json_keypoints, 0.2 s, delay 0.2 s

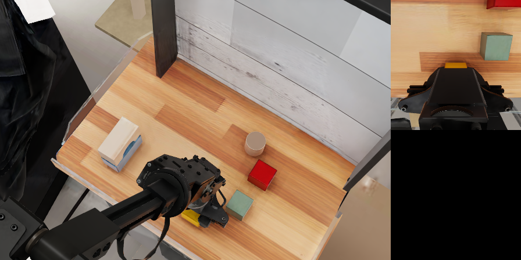R 223 -28 22, 1 -1 -100, -1 -100 1, 29. Camera 79 -120 773, 31 19 -93, 54 -84 0
{"arm": {"points": [222.4, -26.2, 141.7, 223.3, -3.1, 21.4, 222.9, -52.2, 22.0]}}

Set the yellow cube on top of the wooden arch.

{"arm": {"points": [230.0, 11.3, 206.4, 233.7, 29.6, 86.3, 233.5, -9.2, 86.7]}}
